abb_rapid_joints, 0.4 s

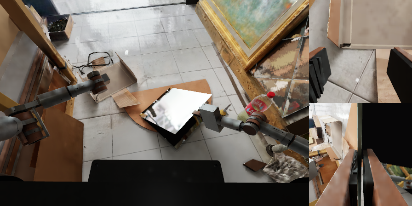R joints -89 49 55 -100 39 20 86, 546 -224 214, 56 60 -57, -39 -42 -82, 4. L joints -118 -75 142 -68 -1 77 -95, 741 374 203, 41 29 -86, 59 -80 1, 52. Torso joints 20. Base. Camera 154 -2 959, 53 1 -85, 1 -100 -1
T_ROB_R: MoveAbsJ [-89.3,48.6,55.2,-100.0,38.9,20.2,86.2], vmax, fine, tool0;
T_ROB_R: g_MoveTo 3.6;
T_ROB_L: MoveAbsJ [-118.3,-75.5,141.8,-68.3,-1.4,76.7,-94.7], vmax, fine, tool0;
T_ROB_L: g_MoveTo 52.0;
Set_torso [19.7];
Set_base [0.0,0.0,0.0];

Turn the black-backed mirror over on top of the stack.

T_ROB_R: MoveAbsJ [-87.6,48.4,41.9,-83.7,41.5,-1.2,83.8], vmax, fine, tool0;
T_ROB_R: g_MoveTo 0.0;
T_ROB_L: g_MoveTo 52.3;
Set_base [0.0,0.0,-0.1];
